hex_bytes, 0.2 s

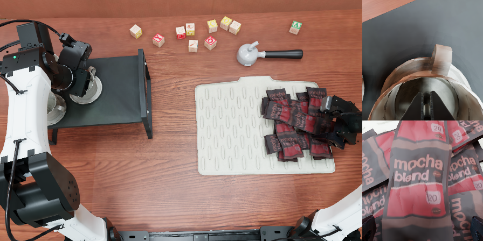R 379 825 294, -59 78 23, 36 0 93, 83. L -286 710 380, 13 93 36, 94 -1 -33, 6. Camera 895, -3 94 35, 100 3 0

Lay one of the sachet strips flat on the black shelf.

8037F980A8077FC8042F6800800800800800800FFF
